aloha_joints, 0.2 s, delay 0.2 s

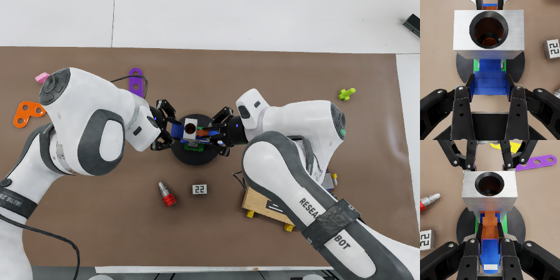R joints 16 16 12 -108 51 138 -90, 574 6 162, 7 67 -74, 99 -11 -1, 21. L joints -37 16 14 -104 -34 122 93, 584 98 145, -3 -43 -90, -99 10 -2, 46. Camera 459 9 765, 16 -2 -99, 0 -100 2
[-0.651, 0.279, 0.245, -1.810, -0.592, 2.122, 1.621, 0.53, 0.279, 0.273, 0.208, -1.892, 0.883, 2.414, -1.573, 0.24]

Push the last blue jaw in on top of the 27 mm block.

[-0.671, 0.320, 0.231, -1.774, -0.588, 2.133, 1.577, 0.08, 0.279, 0.273, 0.208, -1.892, 0.883, 2.414, -1.572, 0.00]
